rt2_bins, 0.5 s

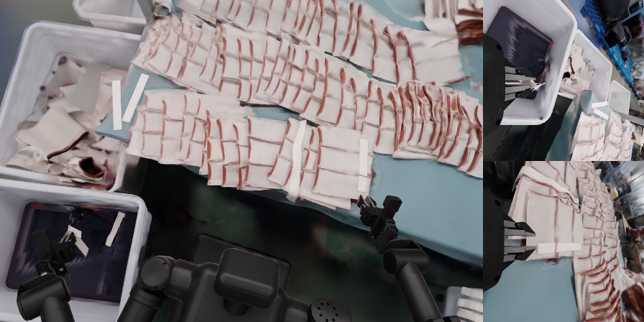R 439 -366 104, 65 28 -71, 20 -96 -20, 22. L -28 629 150, 52 29 -80, 49 -87 1, 10. Camera 151 39 1454, 21 6 -98, 31 -95 0

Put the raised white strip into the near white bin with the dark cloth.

0 132 128 126 128 128 128 200 128 128 128 128 129 129 149
